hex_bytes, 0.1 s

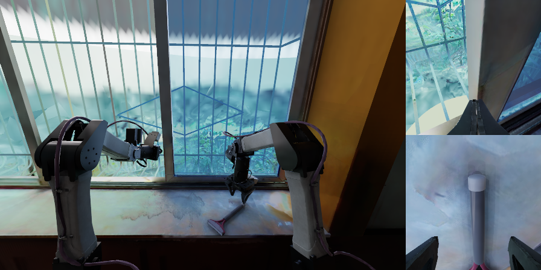R 165 479 599, 0 100 0, 64 1 -77, 59. L -211 339 763, 40 33 86, 91 -2 -41, 0. Camera 552, 1 31 95, 100 -2 0

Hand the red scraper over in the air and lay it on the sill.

80080080080080080058E80F80C7DA7EF7E9802FFF
